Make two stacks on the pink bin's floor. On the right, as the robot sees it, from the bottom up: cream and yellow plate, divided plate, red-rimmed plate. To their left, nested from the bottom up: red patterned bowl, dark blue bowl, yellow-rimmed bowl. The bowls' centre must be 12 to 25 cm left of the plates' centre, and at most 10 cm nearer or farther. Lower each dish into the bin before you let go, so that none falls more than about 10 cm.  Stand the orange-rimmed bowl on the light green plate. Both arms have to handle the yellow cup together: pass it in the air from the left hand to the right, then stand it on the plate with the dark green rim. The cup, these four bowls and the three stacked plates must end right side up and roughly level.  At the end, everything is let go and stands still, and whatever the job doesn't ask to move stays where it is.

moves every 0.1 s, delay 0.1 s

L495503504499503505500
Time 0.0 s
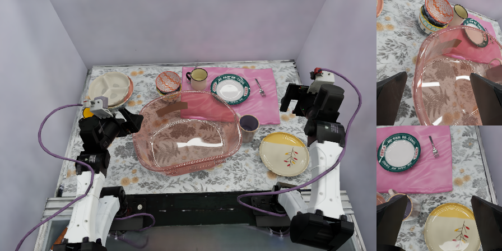C559 R591675380507542591599507489091 L442688373528527592588454486091

L491507508499505510500
L476513520495503515500
L464512528494502517500
L449508540492499520500
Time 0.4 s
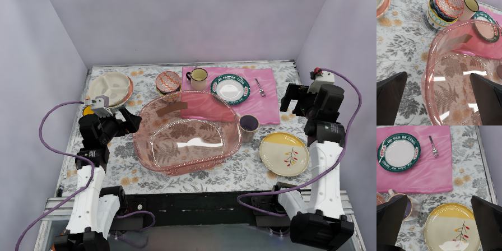C559 R591675380507542591599507489091 L437694376526536590591460490091

L439505548492497522500
L437504553493498523500
L436505555493499524500
L437505551494499525500
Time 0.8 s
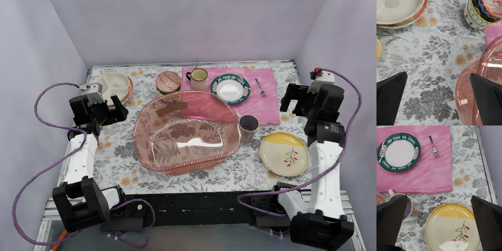C559 R591675380507542591599507489091 L419703390515554583597474499091

L438504549494499526500
L448509538495499522500
L456513530495499519500
L470514518498499514500
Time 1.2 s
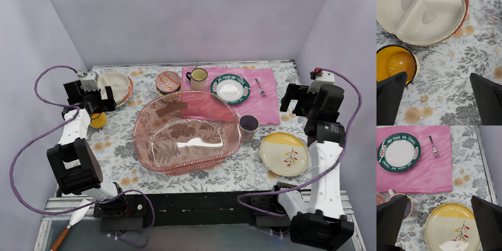C559 R591675380507542591599507489091 L403710404503564577600493501091

L479511513501500510500
L486499510504500507500
L489493509506500505500
L492494507504500504500
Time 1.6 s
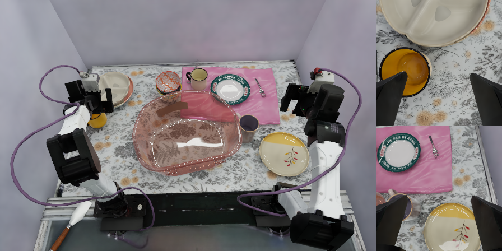C559 R591675380507542591599507489091 L398715406499567575600501501091

L494495505503500503500
L495497504503500503500
L495496504503499502500
L495497503
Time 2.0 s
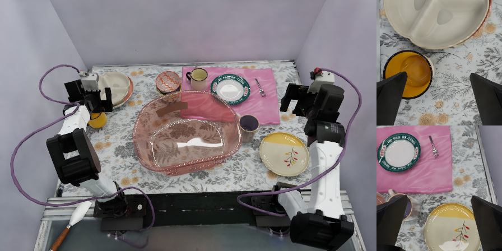C559 R591675380507542591599507489091 L398714407498565576600502501091

L496498502
L498499501
hold
hold
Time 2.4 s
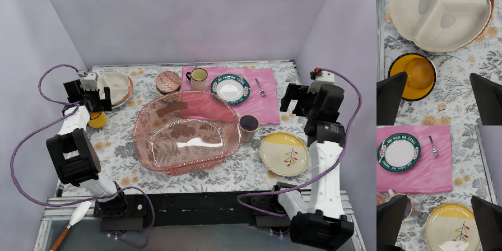C559 R591675380507542591599507489091 L396714408496564577600504502091

hold
hold
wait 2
L499508500499503500460
L497515500500506500460
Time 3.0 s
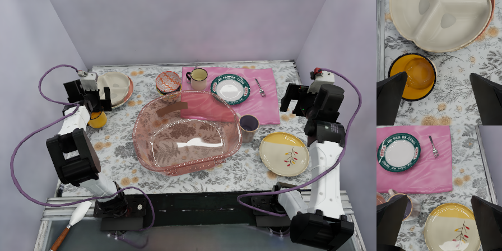C559 R591675380507542591599507489091 L396714408496564577600504502086

L495523500500508500460
L495528500500509499479
L499523502501508499484
L502517505503507500494
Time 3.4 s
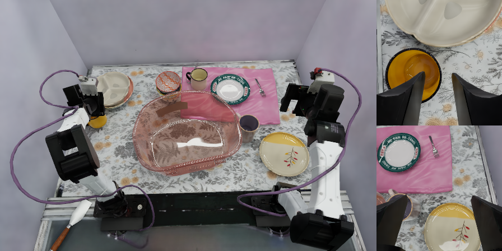C559 R591675380507542591599507489091 L394722406499566575600504499036

L504511506504506500500
L504510506504505500500
L503505505503504499500
L503502504503503499500
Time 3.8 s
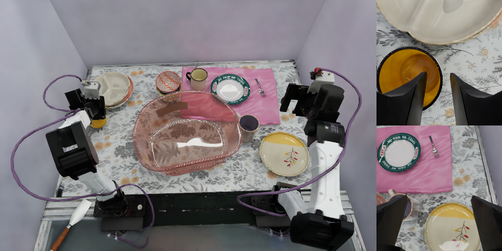C559 R591675380507542591599507489091 L394727406500565576600504496033

L503498504503503499500
L503497503502503499500
L503498503502503498500
L503498502501503498500
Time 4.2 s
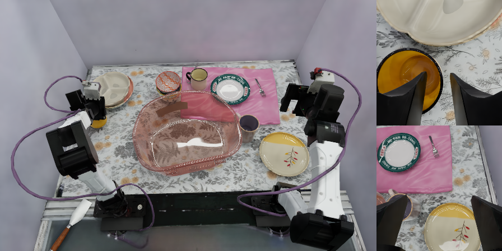C559 R591675380507542591599507489091 L394728407501565576600505495033

L503498502
L502498502
L501498502
L500498501
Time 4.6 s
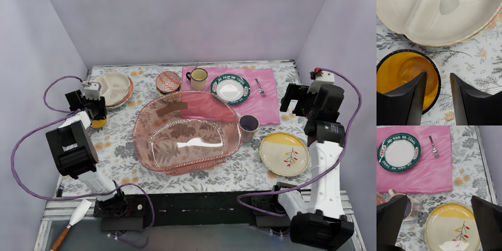C559 R591675380507542591599507489091 L395728407503564577600503493033

L499498501
L499497501
L499498501
L499498501
L499498501
L499498501
L499498501
hold
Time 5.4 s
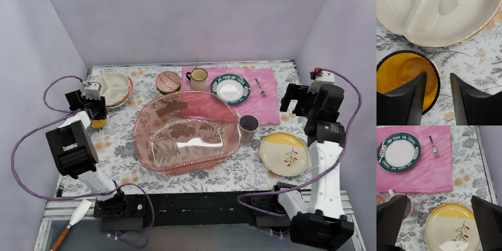C559 R591675380507542591599507489091 L395727407504564577600503492033

hold
hold
hold
L500500500500499500467
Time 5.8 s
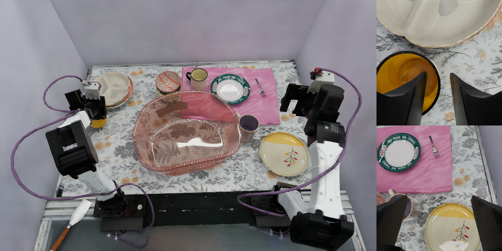C559 R591675380507542591599507489091 L395727408504564577600503492033

L499500500500499500467
L499500500500499500480
L500500500500500500495
L500500500500500500494
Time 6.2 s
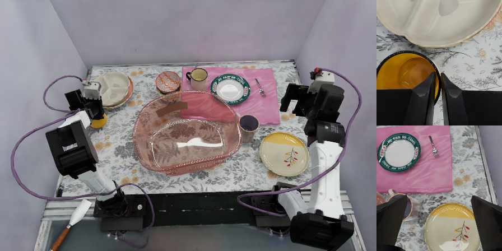C559 R591675380507542591599507489091 L395727408504564577600503492007

L500500500500500500494
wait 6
L499491503502500501494
L497483506504500502494
L497475507505500503494
L497468507505500503495
L497469508506500503495
L496470509507500504495
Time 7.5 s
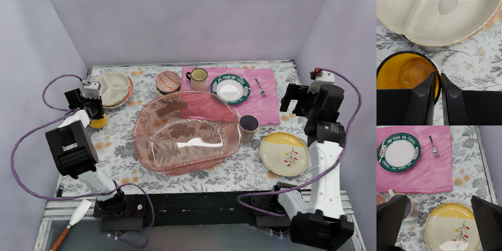C559 R591675380507542591599507489091 L395727407504566575600502492006

L496471509508500504495
L496472509509500504495
L496471510509500504495
L495470511510500505495
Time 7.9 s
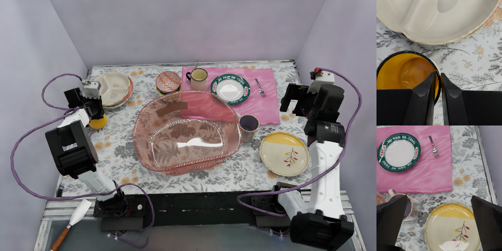C559 R591675380507542591599507489091 L395727407505567574600501492006

L495471511509500505495
L496475510508500504495
L497483508506500503495
L498494505503500502495
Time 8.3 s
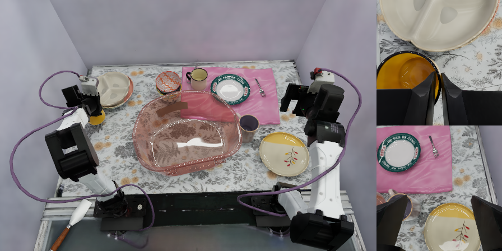C559 R591675380507542591599507489091 L394720409503562578600505493006

L499502501
L500505500
L500505499
L500505499
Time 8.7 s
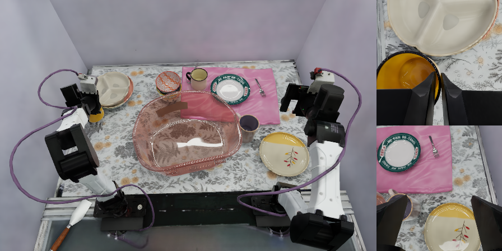C559 R591675380507542591599507489091 L393718410502560580600506493006

L500505499
L500505499
L501505499
L501505499
L501505499
L500505499
R500500500500500500460 L506499495499502499495
R500500500500500500460 L512492491499503500495
R500500500500500500460 L525479483499507500495
R500500500500500500479 L536467475498510501495
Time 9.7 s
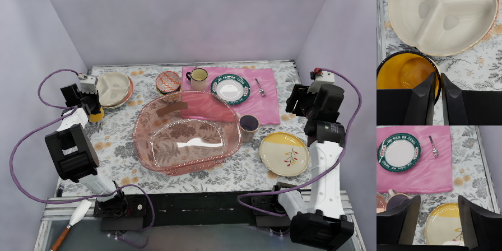C559 R591675380507542591599507489050 L394718409502560580600506493006

R500500500500500500484 L551450466498514501495
R500500500500500500494 L560442460498517502495
R499500500 L564442455495518501495
R498501500500499500500 L565442452494519501495
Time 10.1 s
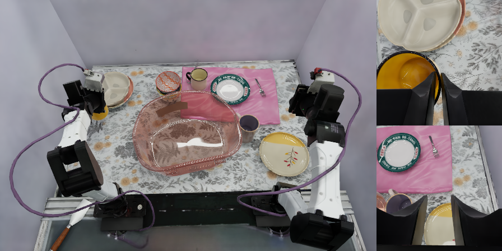C559 R591675380507542591599507489032 L406704402509559580598510482006

R488503497498492499500 L564446448491518500495
R478505494496485499500 L563451444489518500495
R463504491495475498500 L566459441488521500495
R451501489495467497500 L569465439488524501495
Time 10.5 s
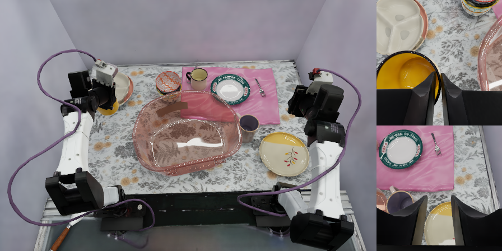C559 R589676379503544590600507494032 L426683392522560577593512464006

R437494487496459497500 L576477440490531500495
R430487486497454496500 L581484442492537500495
R426481486498451497500 L583495448495541498495
R426482485498450497500 L585501453497544497495
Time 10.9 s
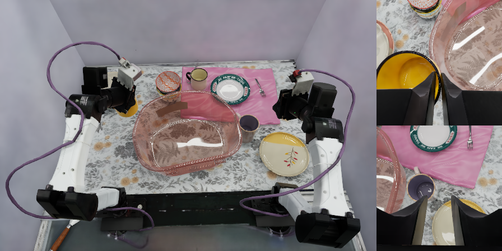C559 R572677377472550582595506529032 L450673378544563564577511437006

R428484484498451497500 L584509455498545496495
R429485482498451497500 L583516456497545496495
R430485481498452498500 L581523457495544497495
R431483481497453498500 L580529459493543499495
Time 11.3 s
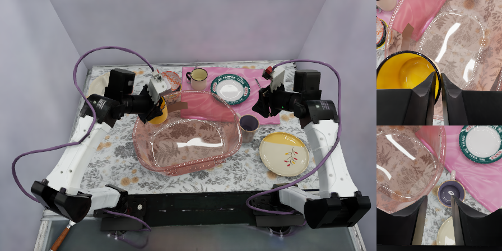C559 R551674375440555559572505569032 L476673366569561539543510410006

R432484483497454499500 L571528462492538500495
R433484484497455499500 L562523464493534501495
R437487487497462500500 L545512471496526500495
R440490488498469500500 L535499477498520498495
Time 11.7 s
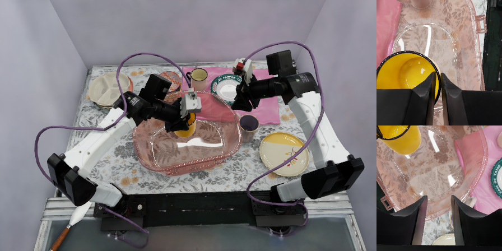C559 R530670375423558526537506593032 L498683356575566508507503400006

R453493488499479501500 L520493483499513497495
R464494489499487501500 L511492488499508497495
R480493490500493502500 L504495490497505498495
R489491493500496502500 L503497490497505498495
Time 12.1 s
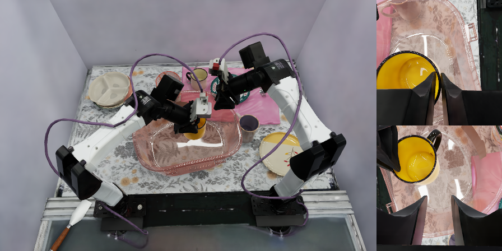C559 R515671374421560509517508598032 L504683354576565501497505400006

R494490494500498502500 L503497490497505498495
R496490495500498502500 L503497490497505498495
R496491495500498502500 L503497491497504499495
R496491495 L502498493497503499495
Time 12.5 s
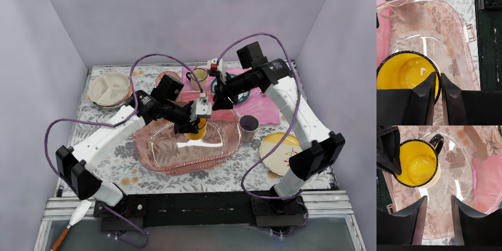C559 R514671374420560508516507598032 L504683353577564500496505400006

R496493495 L500499494498502500495
R497496495 L499502495
R498499496 L498504497
R499501497 L498503499
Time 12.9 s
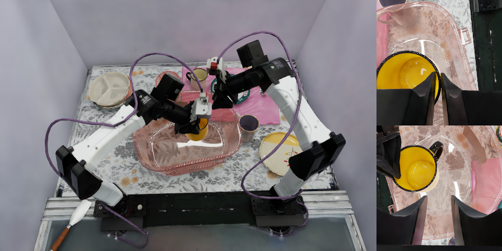C559 R514669373420559508515507599032 L505682352578563497493503400006

L499502500
L499502500
hold
hold
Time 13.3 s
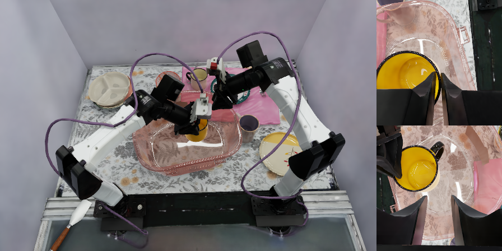C559 R513669372419559507514508599032 L505682351577563496493503400006

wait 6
R492503500
R485506499
R473511499
R466516502
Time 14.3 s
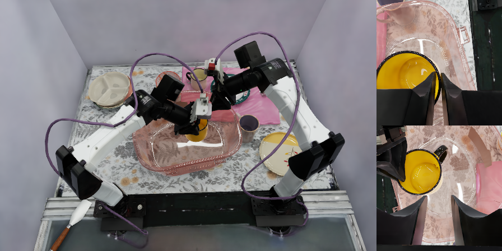C559 R510668371419558505512509599032 L505682351577563496493503400006

R468524507501503498500
R471529512501505498500
R479531516502506498500
R485530517502506498500
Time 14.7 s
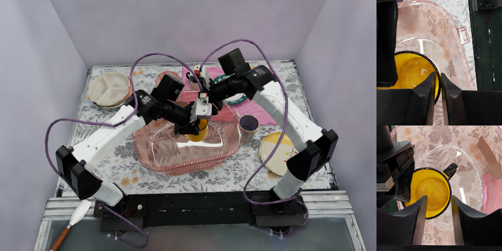C559 R500674368419558502510511599032 L505682351577563496493503400006

R489525516503505499500
R492524514503504499500
R494520512503503498500 L501498502
R496516510503503498500 L503495502
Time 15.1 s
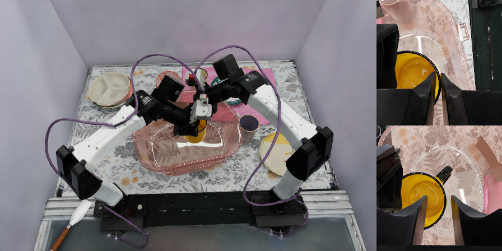C559 R497679370419558503512511599032 L504684351576565496494501400006

R498509509503503498500 L502496501
R500508508503503498500 L501496501
R501508508502503498500 L501497500
R501508507502503498500 L500497500
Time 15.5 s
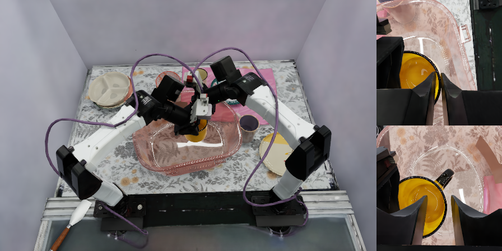C559 R496681371419558504512510599032 L504683351577564497494502400006

R502507506502502498500 L500497500
R501506505 L500497500
R501503503 L500498500
R500501502 L500498500
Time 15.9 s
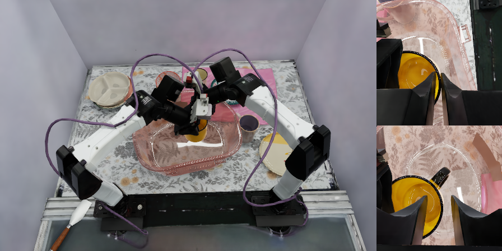C559 R496682372420560506514509599032 L504683352577564497494503400006

L500498499
L500498499
L500498499
L500498500
L500498500
R500500499500500501468 L500498500
R500500499500500501468
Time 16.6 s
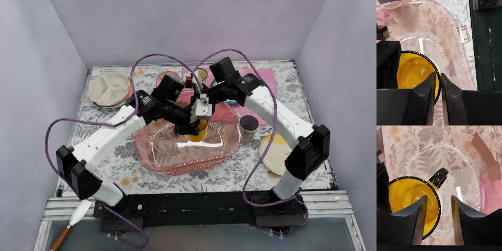C559 R496683372420560507515508599026 L505683351577564496493503400006

R500500499500500501480
R502499502500501500492
R502499502501501500492
R502499501501501500492
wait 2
R502498501
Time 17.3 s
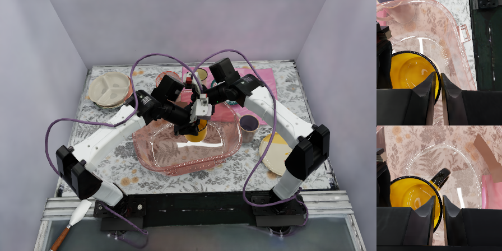C559 R496683372419559505513509599008 L504683351577564496493502400006

R501498501 L501498500
R501498500
hold
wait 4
L501500501500500500527
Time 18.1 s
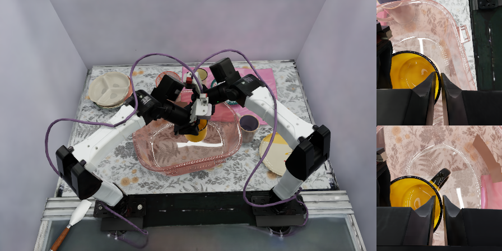C559 R496683372419559506513508599008 L504682351577564496493503400006

L501500501500500500527
L500501500500500500523
R497494498 L495512497496499504500
R496493497499498503493 L493517495495499506500
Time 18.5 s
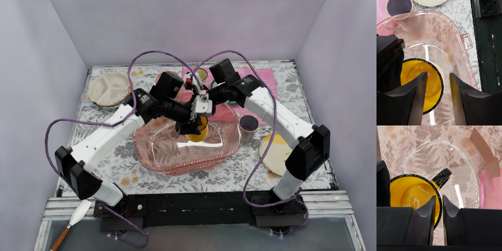C559 R497685373422561508516507598007 L506678353580560498493507401032

R496493497499498503493 L493517495495499506500
R496493496499498503493 L493516495495499506500
R496493497499498503493 L493516495495499505500
R497493497499498503493 L495512497496499504500
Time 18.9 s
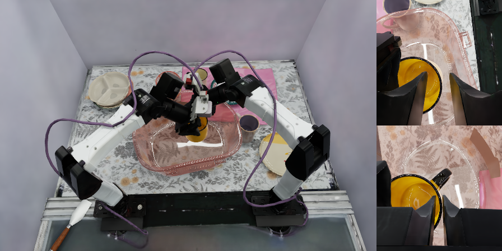C559 R497685373421561508516507599007 L506680352579561497493505400032

R497494498 L492502498498500503500
R498495499 L488491499
R498495500 L478483499500501501500
R499496502 L470474500501503499500
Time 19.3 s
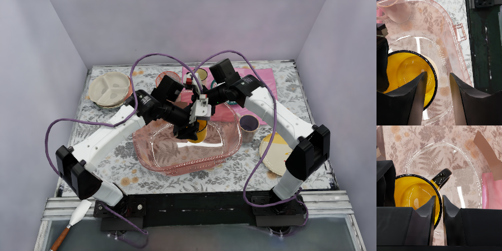C559 R496684372420560506514509599007 L503683350576565494492500400032

R505496501 L459471500502504497500
R511498500 L452474496502506496500
R520499498 L449480492502507496500
R530500498 L447487490501506498500
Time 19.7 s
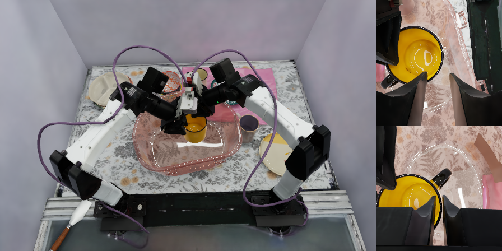C559 R496683371419559505513510599007 L492677353577564494492500400032

R532501497 L458490492500504498500
R529504492 L473488495502504496500
R518509489500498497493 L487487499504502496500
R511513490498497497493 L496486503505500497500
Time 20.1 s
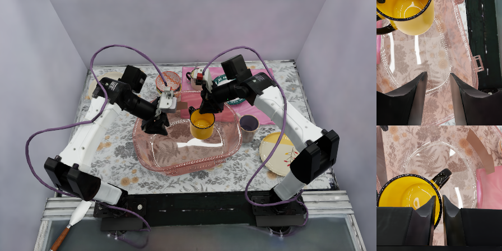C559 R504680373418557509516507598007 L478678352575565493493498400032

R507514492498498497493 L501486503505500497500
R506514493498498497493 L501486503505500497500
R506513494498499497493 L501487503505500497500
R506513494498499497493 L501487503505500497500
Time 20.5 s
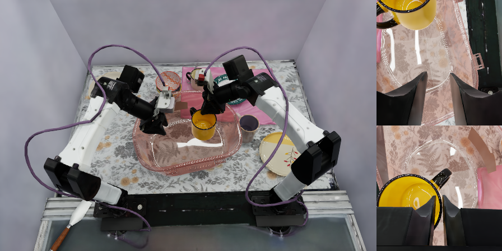C559 R504680372419558508515508599007 L477678352576565493493498400032

R506511495 L501487503505500497500
R504506497 L501487503505500497500
R503500499 L501488502504501497500
R502498500 L501492501503500497500
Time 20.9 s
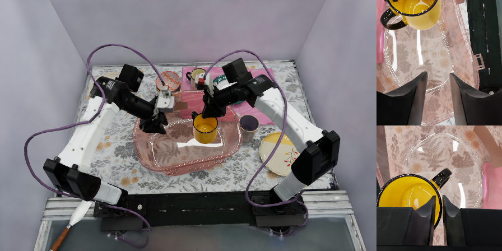C559 R506683370420560505514510599007 L477676353576565495493500400032

R501498501 L501496501
hold
hold
L501502501
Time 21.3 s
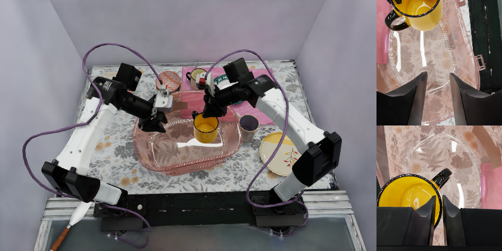C559 R506682370420559506514508599007 L477674353577563497493503400032

L501502501
L501503501
L500503500
L500503500
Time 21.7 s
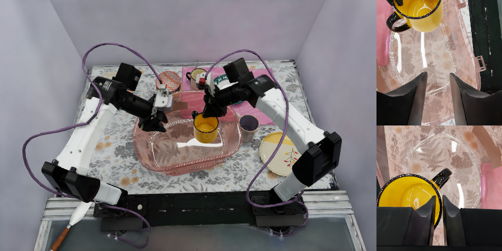C559 R506682370420559506514508599007 L478673353578563497493503400032

L500503499
L500503500
R504499509500503500493 L500503500
R509496517500507500493 L500503500
R518490535501514500493 L500503500
R524484549501520500493 L500502500
R531477567501528500493
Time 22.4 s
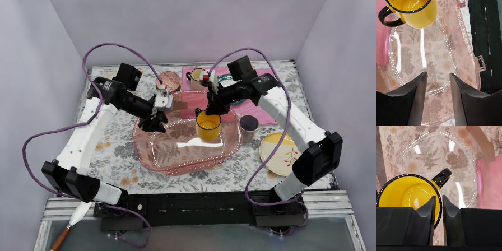C559 R510682375420559511520509597007 L478674353578563496493503400032

R537472579502533499493
R541474585501534499493
R544478586501533499493
R544486586499530500493
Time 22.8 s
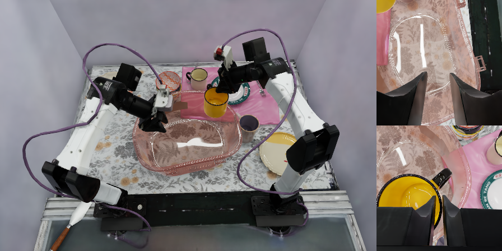C559 R521675398427558535547508588007 L478674353578563496493503400032

R545493586499527500493
R543502584498522501493
R541509581499518501493
R537524572498514500493
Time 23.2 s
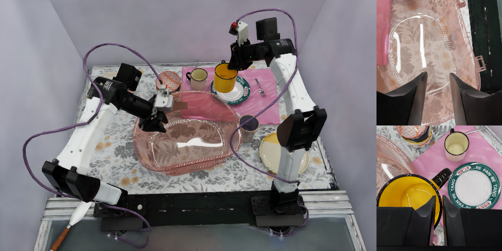C559 R535674425436558551567509574007 L478674353578563496493503400032

R532536563499511500493
R524549549499508499493
R519554541500506499493
R513553539504504498493
